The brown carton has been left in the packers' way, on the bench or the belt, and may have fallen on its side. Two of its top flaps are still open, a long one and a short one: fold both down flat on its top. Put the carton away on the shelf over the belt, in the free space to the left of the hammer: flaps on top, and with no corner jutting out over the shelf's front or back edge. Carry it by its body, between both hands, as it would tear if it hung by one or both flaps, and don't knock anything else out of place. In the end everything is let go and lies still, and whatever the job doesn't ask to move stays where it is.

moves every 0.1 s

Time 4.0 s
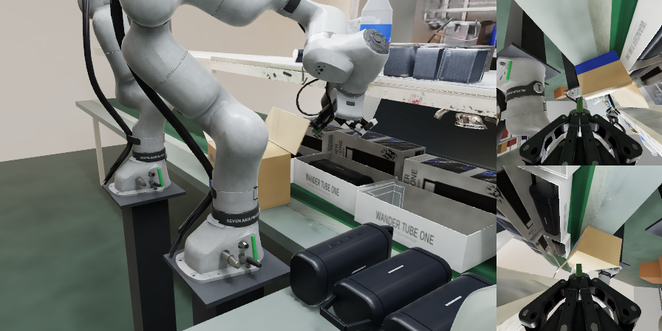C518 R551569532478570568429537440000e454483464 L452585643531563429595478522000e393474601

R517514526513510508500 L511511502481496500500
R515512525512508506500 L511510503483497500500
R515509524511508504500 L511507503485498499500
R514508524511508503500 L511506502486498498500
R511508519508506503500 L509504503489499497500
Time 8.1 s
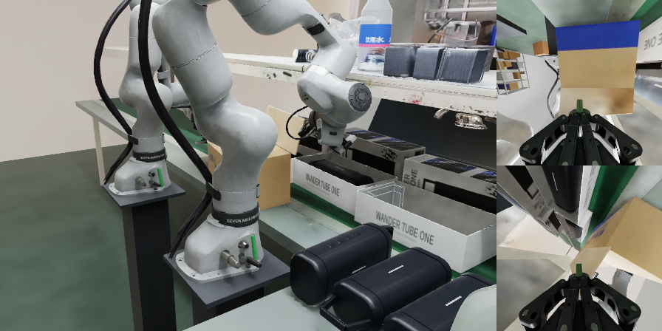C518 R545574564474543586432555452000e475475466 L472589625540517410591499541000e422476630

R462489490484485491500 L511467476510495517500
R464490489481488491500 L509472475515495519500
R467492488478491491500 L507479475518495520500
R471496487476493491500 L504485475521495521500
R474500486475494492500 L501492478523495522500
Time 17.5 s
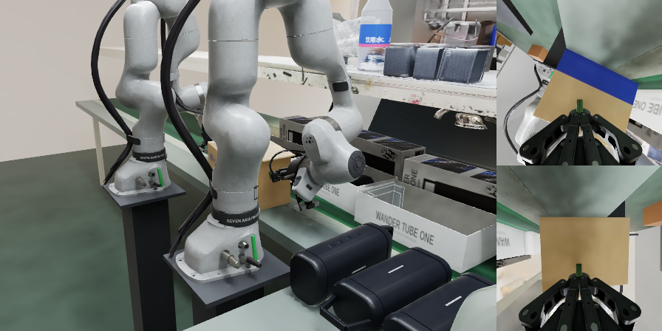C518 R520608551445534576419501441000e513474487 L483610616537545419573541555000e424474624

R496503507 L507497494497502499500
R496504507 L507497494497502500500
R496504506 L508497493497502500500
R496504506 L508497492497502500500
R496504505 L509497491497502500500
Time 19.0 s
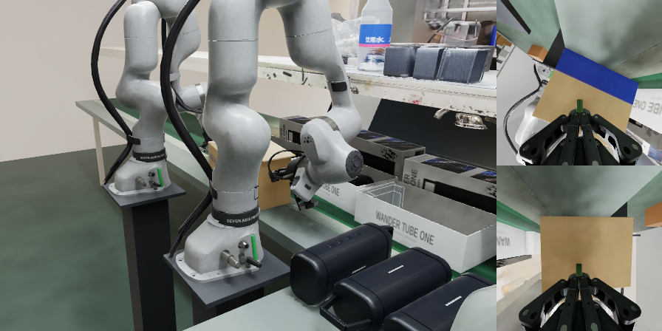C518 R520609552446535577419502442000e513474487 L484610616537545419573540555000e425474624

R494502506 L506498490497502500500
R494502505 L506498490497502500500
R494502505 L506498490497502500500
R494502505 L506497490497502500500
R494502505 L506497490497502500500
R494502505 L506498490497502500500
R494502506 L507498489497502500500
R493502507 L508497487497502500500
R492501508 L509497485497502500500
R492500510 L510496484497502500500
R491498511 L511494482497502500500
R490495512 L511492481497502500500
R489493513 L510490479497502500500
R488491514 L510487478497503500500
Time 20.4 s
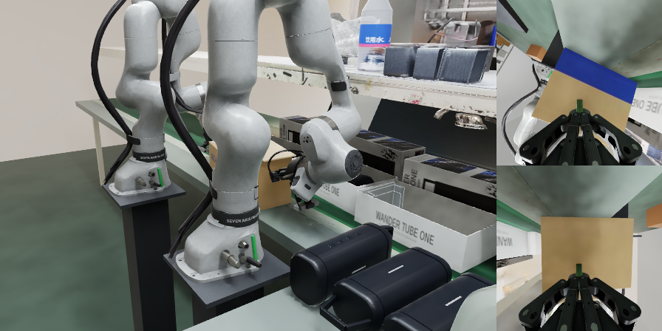C518 R520609553447536577418502443000e512474487 L485610616538545419573540556000e425474624

R487486514503498501500 L509483477496503500500
R486481514504498502500 L508478476496504500500
R484471513507498504500 L505468475494505499500
R481461513510497506500 L502458474492506499500
R477443511511495507500 L493441470490508499500
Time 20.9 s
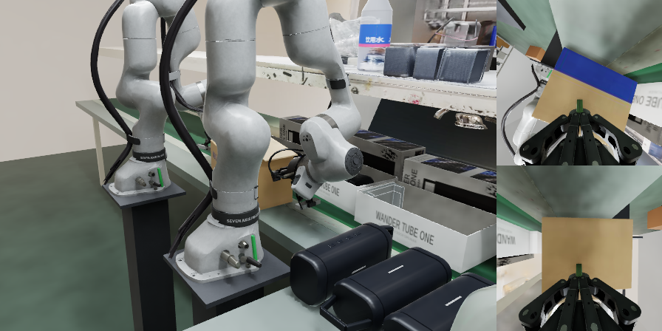C518 R521608553449537578418504443000e511474486 L486608616538546420573538556000e424474622

R473426509512492508500 L483428467489510499500
R471433510510492507500 L483437468490508499500
R465430508505488504500 L473435465492507501500
R459429504500485501500 L463435461494507503500
R460440504500487501500 L467446463494506503500
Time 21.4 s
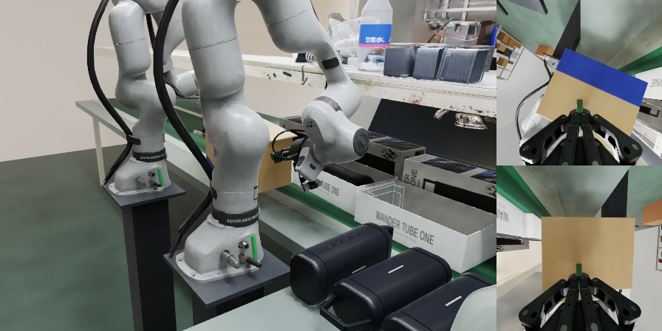C518 R521593552444532576421505440000e495471480 L481592613532542415578540549000e412471610

R460441504497488498500 L468446464499504505500
R459442503493489497500 L469446465503503508500
R459442504490492495500 L472445466508501511500
R461442504488494493500 L476445469513499513500
R461441505489497493500 L480446470516497514500
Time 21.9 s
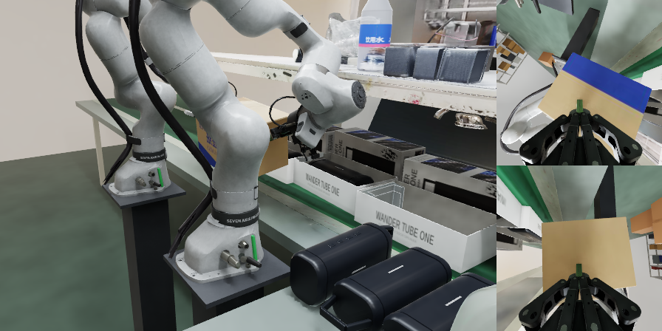C518 R518576552443549567425503434000e463478471 L472575609525554420574543552000e393478583

R461440505491498495500 L482446471518496514500
R460433505497499500500 L484440472516494513500
R460427506502500504500e440551477 L485432473513493512500e468562432
R463440508504498506500e460537485 L490444476507495508500e481545454
R465430509510497511500 L495437478503494506500
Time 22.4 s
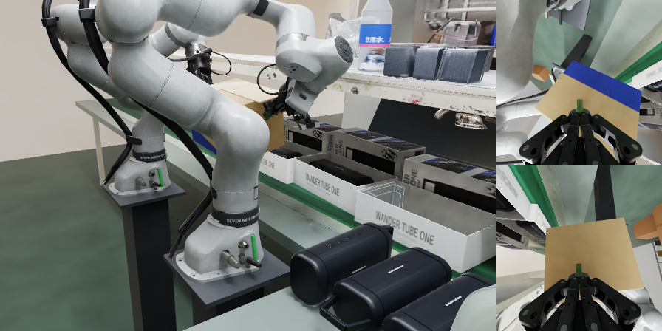C518 R515560550451557566421504439000e440493464 L466558606520573435565539565000e380495558

R467419509514497515500 L498429479500492504500
R469428510513496515500 L501440481497494503500
R470418512516495517500 L503431482496493501500
R471434513513494514500 L503447483494495500500
R471423513516494517500 L504435484493494499500
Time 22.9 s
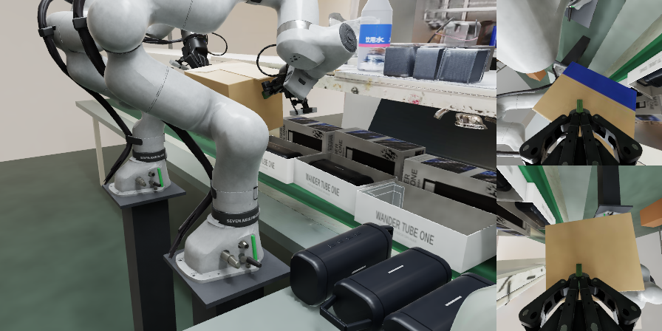C518 R514543550449545574419504442000e437497462 L465541605523576439560538570000e379500554

R471413512517494518500 L504424484492492498500
R471425511515494515500 L506434484492493498500
R471419509515494515500 L507426483491493497500
R469415511513495514500 L508421486490492496500
R468430510510494511500 L508434487490494496500
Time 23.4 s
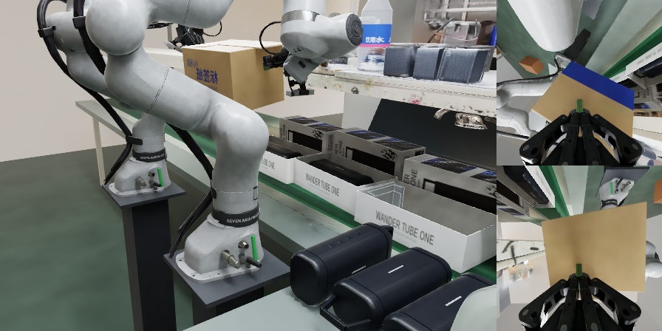C518 R515522552448526582416502446000e437497460 L463522605529574439556538574000e379499555

R465425512510494510500 L508427490490493496500
R461423517508495509500 L506422497489492496500
R461437515506494507500 L507435496490493497500
R457434520505494506500 L505429501490493496500
R455433528503495504500 L503427509490492496500
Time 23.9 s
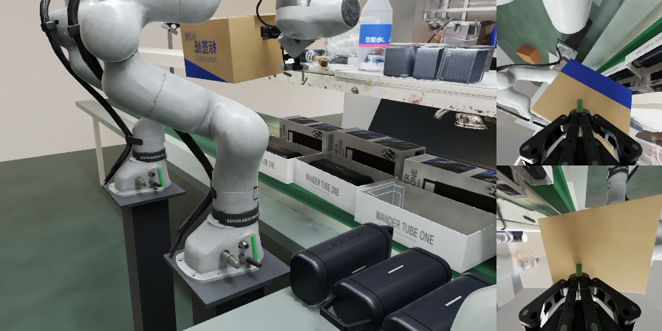C518 R513501555451513586413499451000e434500459 L462503608538569438552539576000e380496558

R458446527502495503500 L504439506490493497500
R457444533500496501500 L502434511490492497500
R456446545500498501500 L501436520490492497500
R459457540499497500500 L502447513491494498500
R456457548499497500500 L500447521491494498500
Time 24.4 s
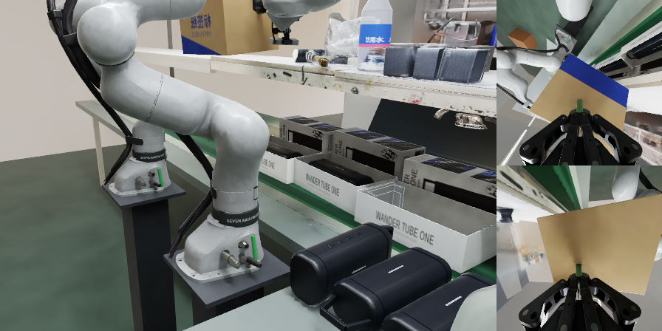C518 R510484564455510589411498455000e432503461 L460487618548563439547541578000e382489565

R457464551498497500500 L500453522492494498500
R457465556498497500500 L500456526492494498500
R457467559498497499500 L499460527492494498500
R459472549498496499500 L501467517492496499500
R461472551499496500500 L502469516493497500500
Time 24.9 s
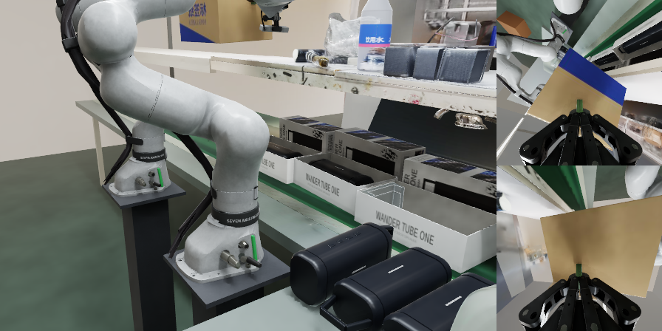C518 R506477578461512591408499460000e430503464 L458478634557557441541542581000e385483574

R463471554499497500500 L502469517493497500500
R464469560499498501500 L501468521493497499500
R465472553499496501500 L502471513493498500500
R469474556499497501500 L506474514493498500500
R475474559500498501500 L510475516493498500500
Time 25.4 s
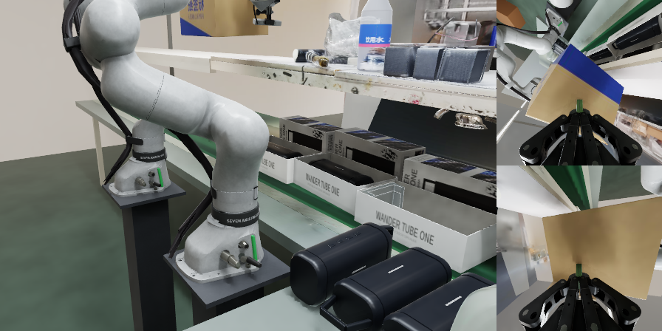C518 R503473589465513593406499465000e430502467 L457473646562554443537543582000e388479582

R478474566500499501500 L513476520493498499500
R476476555500497501500 L512478511493499500500
R479478557500497501500e517479522 L517481512494499500500
R483479559500497501500e519477523 L521483514494499500500
R486478564501498501500 L525484519494498500500
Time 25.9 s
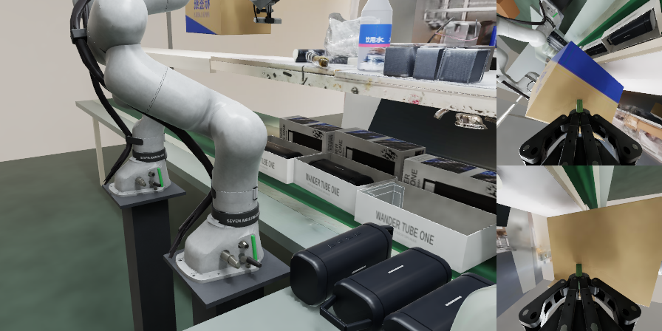C518 R507472602473514595404499473000e432499473 L460471659566551445533545583000e392475590

R482478557501496501500 L521484511494499500500
R483478559501496501500 L523485512494500500500
R485477561502497501500 L524485513494500500500
R487476566502497501500 L527485517494499499500
R482476559502496501500 L523485510494500500500
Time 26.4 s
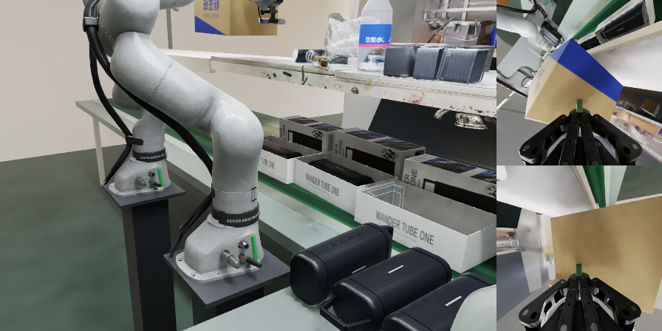C518 R515473617481517597402500481000e437494483 L468471674571548449529546584000e398473600

R482475560502495501500 L524486511494500500500
R483474562503495501500 L525485513494500500500
R484473567503496500500 L528485517494499500500
R480473558503494501500 L524486509494500500500
R480473559503494501500e531481525 L525487510494500500500
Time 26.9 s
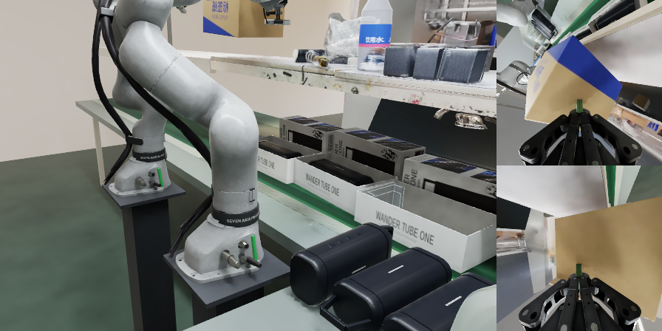C518 R522475631488520597401501487000e442491493 L475472687575546452525547585000e402472609

R481472561503494501500 L527488512494500500500
R483472566503494500500 L529488516494499500500
R479472557503492500500 L525489507494500501500
R480474556502492499500 L527492507494501501500
R482477556501492498500 L530495508494501500500
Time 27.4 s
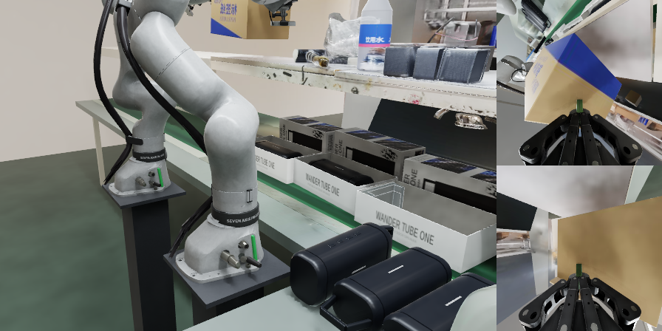C518 R529477644492523597400503492000e450488502 L482473700579543456521548585000e407472617

R485479560501493497500 L533498512494500500500
R479477552502492498500 L527496504494501500500
R479481550500492497500 L527502502494502501500
R479485548498491495500 L528508502494502501500
R478486547498492495500 L527509501495502501500
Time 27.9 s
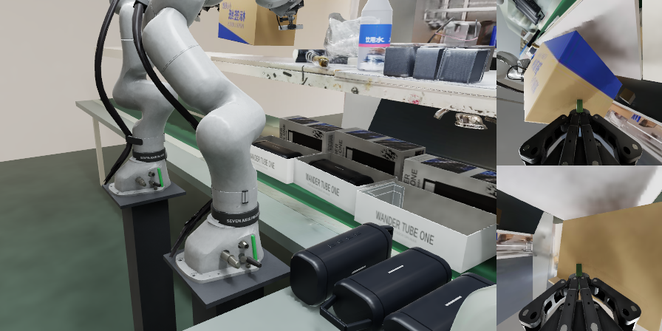C518 R537483655496531595401509493000e457488511 L489478711581541459517550585000e411473624

R479493543495491492500 L525517499495503500500
R479499538492491489500 L522524497496505500500
R477500530491491488500 L516526493496506500500
R475501525491490487500 L511526490497506500500
R475495520493491490500 L506518488497506499500
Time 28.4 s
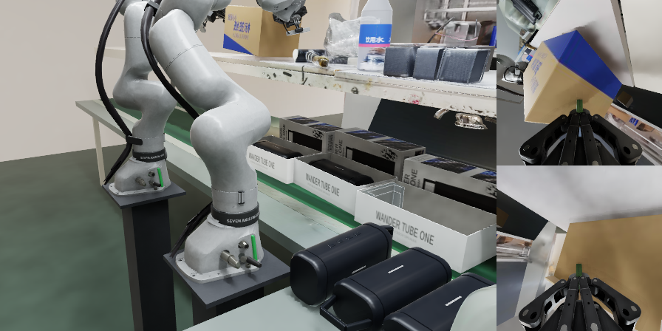C518 R541494660501546589403522489000e460489518 L494490716581541458517552584000e415475630

R477491517496491492500 L502511487498505499500
R483487514499492495500 L498505489498504499500
R489488510501492497500 L495503491498503499500
R495487505501493499500 L490500496498503499500
R500487501501493499500 L486498500498503500500
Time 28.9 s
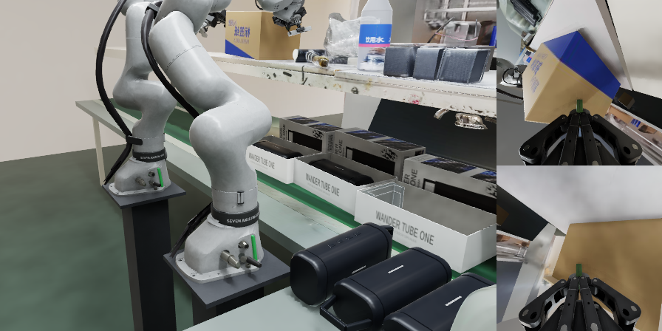C518 R541495660501549587405527486000e460490520 L494494717580540456519552583000e416475631

R504487498502494500500 L482497503498503500500
R505488498502495500500 L482496505
R507487496502496497500 L480497509499500501500
R509487494501498495500 L479498512
R511487492501499493500 L477499514500497502500
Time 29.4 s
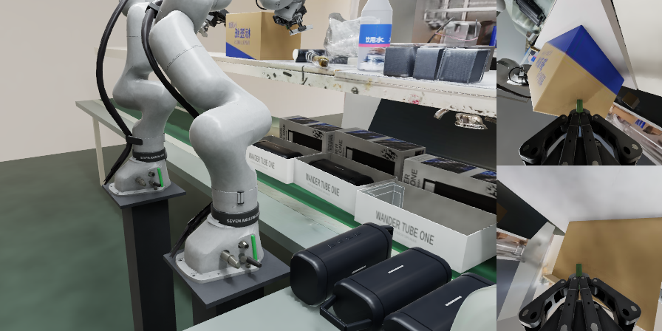C518 R541494659500549587406529484000e460490519 L494492717580537453523553582000e416476633

R513488490500501491500 L475501517501496503500
R516491489500502490500 L474502519501496503500
R518494488499503489500e493503499 L472503521501495503500
R518498489499503491500 L474504519500496503500
R516499491499503493500 L475506518500496503500
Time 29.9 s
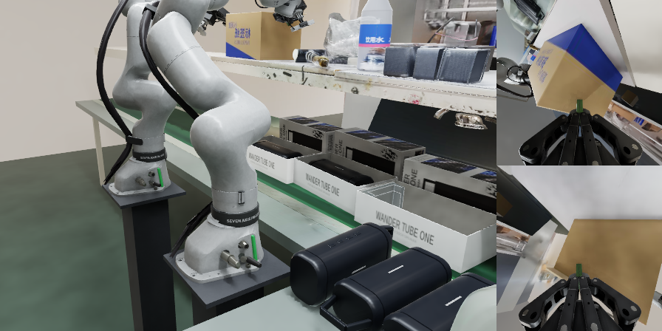C518 R541491657503548588408536484000e459490519 L492490718581537455523552582000e416476633

R515499493499503495500 L477507516500497504500
R515499493499503496500 L478507515500497504500
R515499493499503496500 L479507515500497504500
R515498493500502496500 L479507515500497504500
R513499495500502497500 L481506513500497504500
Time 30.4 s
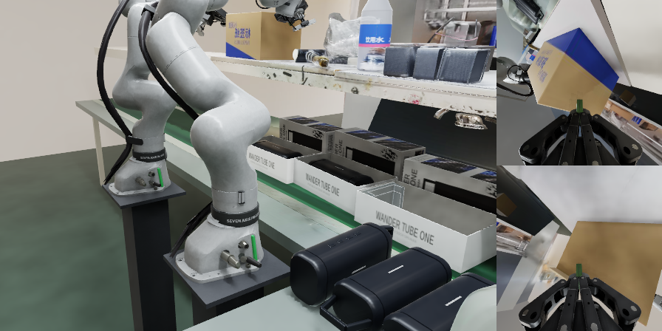C518 R543491656506548587409539485000e458491518 L489490720582537456521552583000e416476634

R509499497 L487505508501498503500
R505500499 L493504503501499503500
R502500500 L498503500
L500502498
L501501498
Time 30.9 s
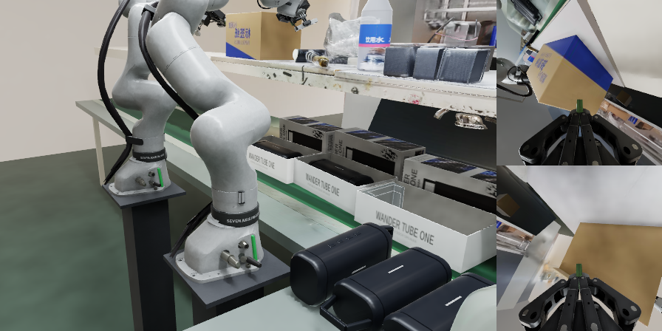C518 R545491655508548587409540486000e458491518 L486491722581540457518552583000e416476635

L502501498
L502500498
L502500498
L502500499
L502500499
hold
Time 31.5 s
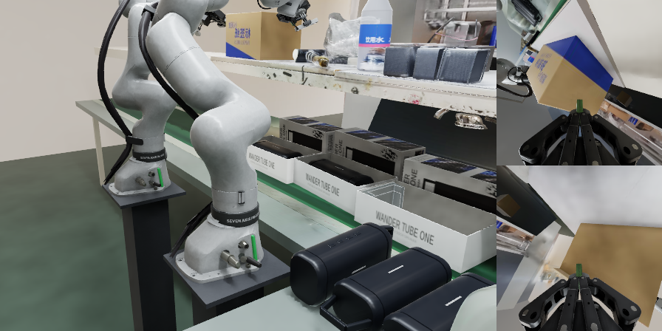C518 R545491655508549587409540486000e458491518 L487492722581540457519552583000e416476635

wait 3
R497499497 L496499499
R495498493 L493498497
R488497482499500500500 L483496494
R481496471 L473494490
R474497461497499501514 L463492486499500500517
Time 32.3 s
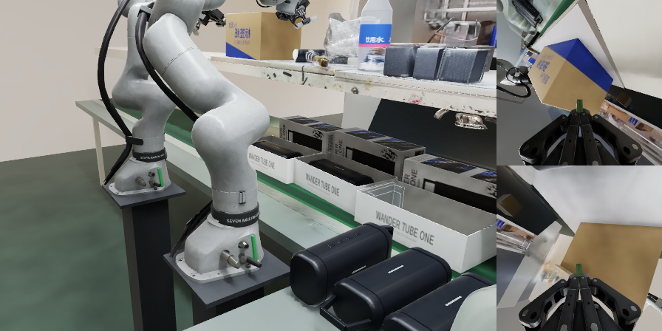C518 R543489651509548587410541486002e455491516 L484491721581541457518552584001e415476634

R470499455496499501505 L458491483499500499517
R471501454496499502500 L459491482499500499515
R472503453496500503515 L461492482499500498538
R473504453496500503521 L462493481500500498532
R473505452496501503517 L463493481500500498530
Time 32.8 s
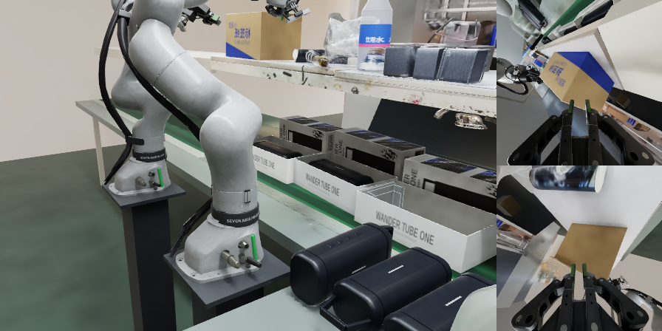C518 R534486637508550586411542484023e445492505 L470488717580542457516553583034e411475630

R472505451497501503539 L466494482500501498540
R473505453497501503533 L470495483500501498540
R475506456497500503530 L475496486501501497532
R480508465497500503519 L482498489501501497523
R484508470497500503533 L486499491501501497525
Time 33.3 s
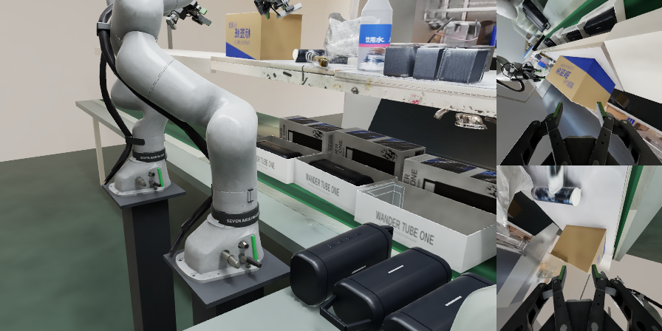C518 R526484623508552585411543483059e436497496 L461486713580542458516554583078e408474627

R487509475498500504523 L489500492501501498515
R488509477498500504522 L490500492501501498511
R489509479498500504512 L491499492501501497506
R490509482498500504500 L491499493501501497500
R491508484498500504500 L491499493501501497500
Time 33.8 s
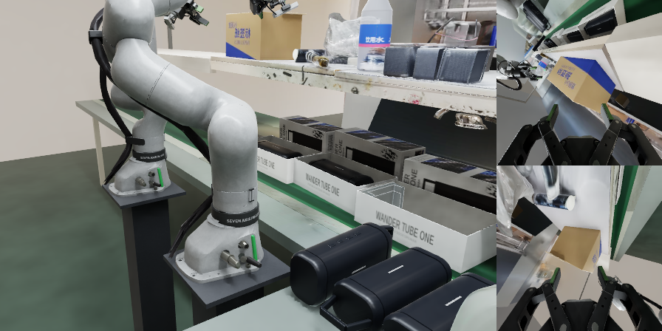C518 R523483617509552585411543483082e433500493 L459486712580542458516554583091e407474626

R492508486498500504509 L493500494
R492508486497500504509 L494500494
R492508486497499504505 L494500494
R492508487498499504500 L494500494
R494508490498499504500 L495500495
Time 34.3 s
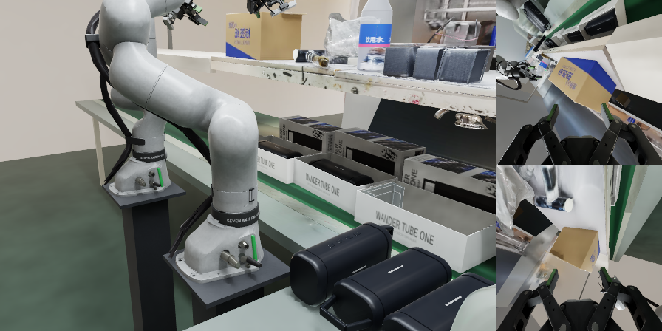C518 R521483614509552585411543483090e431501491 L458486711581541457517553583091e407474626

R495509492498499505500 L497500497
R496509493498499505500 L499500498
R496509494498500504500
R496508494498500504500
R497507495499500504500e502496491
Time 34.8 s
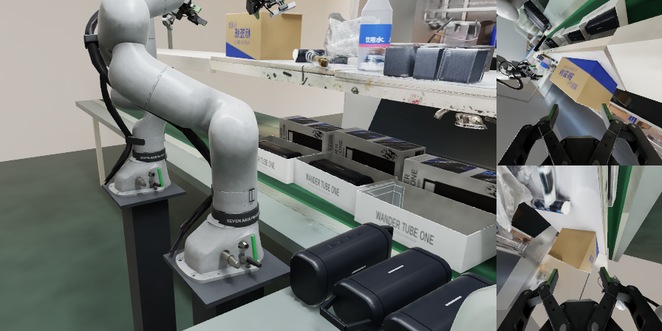C518 R520485613508554584410541483090e431501490 L457486710581540457518552583091e407473625

R497504497e502496492
R499502498
hold
R502499502
R502499502
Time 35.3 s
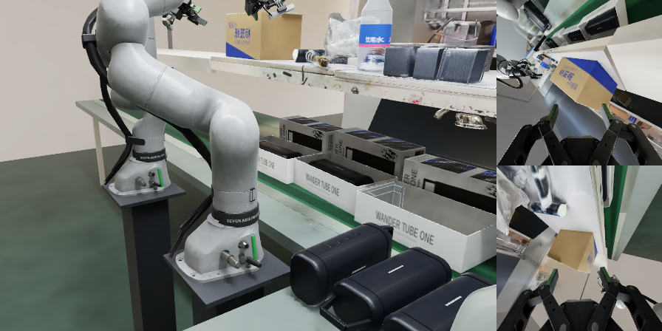C518 R520486612507554584410539482090e431501488 L457486710581540457518552583091e407473625

R502499503
R502499503
R502499503
R501498503
R500498503
R500498502
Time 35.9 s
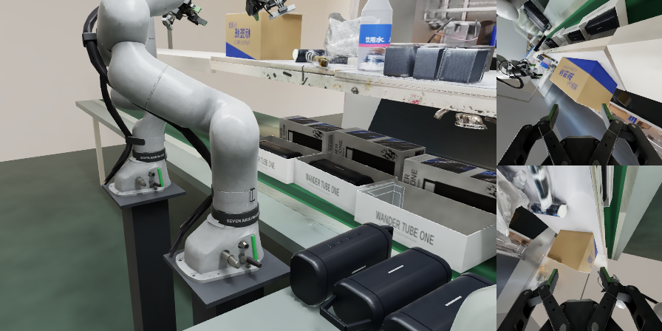C518 R520486612506554584409538482090e431501488 L457486710581540457518552583091e407473625

R500498502
R500498502
R500499502
hold
hold
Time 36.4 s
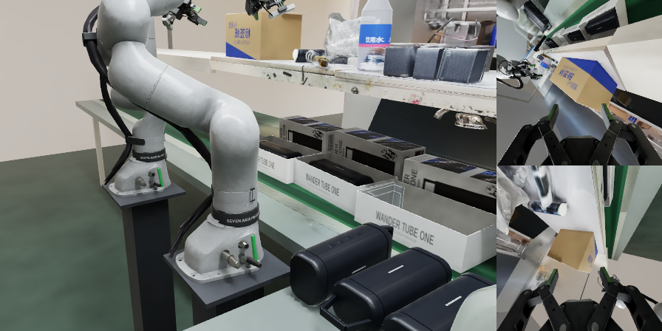C518 R520485612507554584409539482090e431500488 L457486710581540457518552583091e407473625

hold
hold
hold
hold
hold
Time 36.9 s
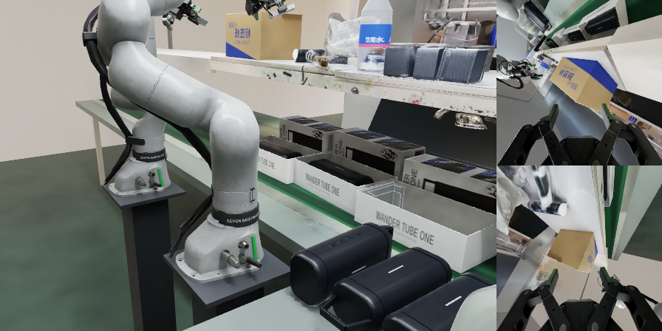C518 R520485612507554584409539482090e431500488 L458486710581540457518552583091e407473625

hold
hold
hold
hold
hold
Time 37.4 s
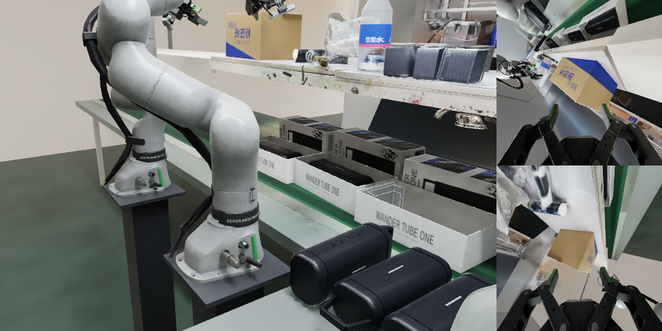C518 R520485612507554584409539482090e431500488 L458486710581540457518552583091e407473625

done
